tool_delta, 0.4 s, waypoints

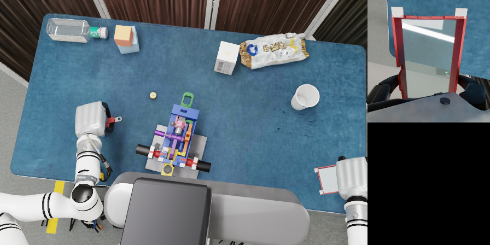R 478 977 56, 42 91 0, -15 7 99, 78, tips -9 54 131, -9 147 137, -15 88 81, -33 87 76, -52 92 73. L -221 997 222, 32 94 9, -29 1 96, 15, tips -7 78 136, -5 118 142, 6 89 89, 23 90 84, 42 97 82. Camera 1105, 0 98 21, 100 0 0

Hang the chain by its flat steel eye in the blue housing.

R509526445506448493455r500500500 L368472478516500542485t500500500
